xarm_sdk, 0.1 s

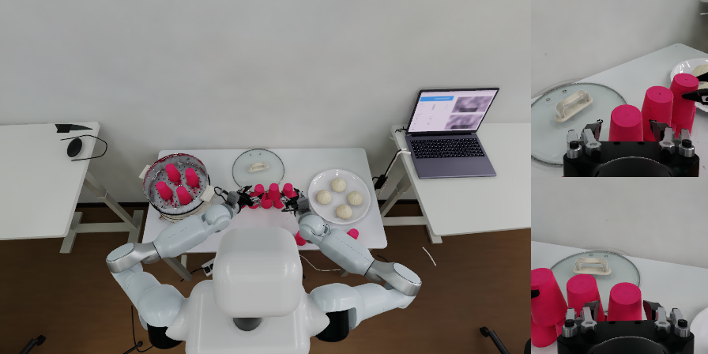R 570 -168 166, 82 22 -52, 25 -97 -1, 61. L 576 -21 169, 66 -52 -54, -61 -79 1, 61. Camera -93 -48 1414, 51 -1 -86, -3 -100 -1
right.set_servo_cartesian([570.3, -167.8, 165.5, -179.4, -58.4, 14.2])
right.set_gripper_position(617)
left.set_servo_cartesian([575.8, -21.0, 169.2, 179.2, -57.2, -37.0])
left.set_gripper_position(626)

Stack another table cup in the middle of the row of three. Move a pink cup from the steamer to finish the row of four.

right.set_servo_cartesian([517.9, -165.2, 176.6, -179.8, -58.1, 16.4])
right.set_gripper_position(629)
left.set_servo_cartesian([558.5, 26.6, 211.7, 179.4, -56.9, -34.4])
left.set_gripper_position(632)
